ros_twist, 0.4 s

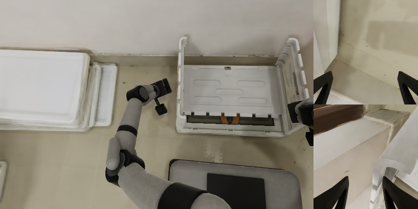R 402 -240 297, 37 -66 -65, -2 70 -72, 46. L 514 317 103, 44 -15 -88, -33 89 -32, 89. Camera 161 228 969, 30 10 -95, 9 -99 -8

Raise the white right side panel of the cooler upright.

right_twist: {linear: {x: 0.001, y: -0.093, z: 0.008}, angular: {x: 0.01, y: 0.00, z: 0.00}}
right_gripper: {position: 0.046}
left_twist: {linear: {x: 0.000, y: 0.000, z: 0.000}, angular: {x: 0.00, y: 0.00, z: 0.00}}
left_gripper: {position: 0.090}
